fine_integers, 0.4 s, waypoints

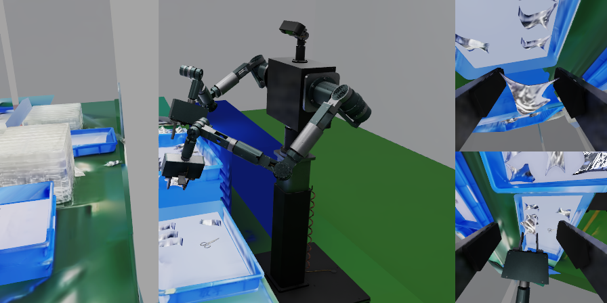R 535 -20 374, 35 19 -92, -94 8 -34, 70. L 600 132 231, 15 -43 -89, 98 -6 20, 58. Camera 947 1675 949, -32 -88 -34, -94 34 0
53481,-1998,37389,-18924,19767,-1487,7005,60029,13228,23096,20008,18063,-2434,5774

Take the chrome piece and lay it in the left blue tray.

53493,-1996,37391,-18926,19766,-1485,7016,60212,32197,8023,18434,20778,-3835,1690
